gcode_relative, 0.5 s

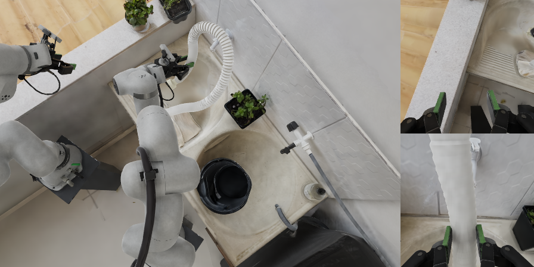R 666 49 247, 85 -36 -38, -34 -93 13, 39. L 343 374 405, 48 2 -88, 2 -100 -1, 65. Camera 234 -316 1413, 17 12 -98, 57 -82 0

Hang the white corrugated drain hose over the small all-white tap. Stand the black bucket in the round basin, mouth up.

T1 G91 G1 X28.2 Y26.2 Z-28.0 A1.0 B-8.1 C2.9 S0.0
T2 G91 G1 X0.1 Y1.7 Z-1.3 A0.0 B0.3 C0.1 S64.7
